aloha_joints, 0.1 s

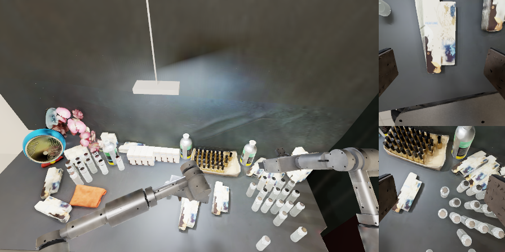R joints 95 -106 -75 -117 14 84 -7, 519 -327 333, 57 11 -82, 19 -98 0, 78. L joints 50 127 -54 -64 -4 89 -51, 445 -12 177, 16 -3 -99, -24 -97 -1, 78. Torso joints 11. Base. Camera 83 0 912, 75 0 -66, 1 -100 1
[0.873, 2.219, -0.944, -1.116, -0.067, 1.555, -0.895, 1.00, 1.666, -1.842, -1.307, -2.045, 0.243, 1.465, -0.129, 1.00, 0.011, 0.000, 0.000, 0.000]

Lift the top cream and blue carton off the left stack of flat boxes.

[0.873, 2.219, -0.944, -1.116, -0.067, 1.555, -0.895, 1.00, 1.666, -1.842, -1.307, -2.045, 0.243, 1.465, -0.129, 1.00, 0.011, 0.010, 0.002, 0.000]
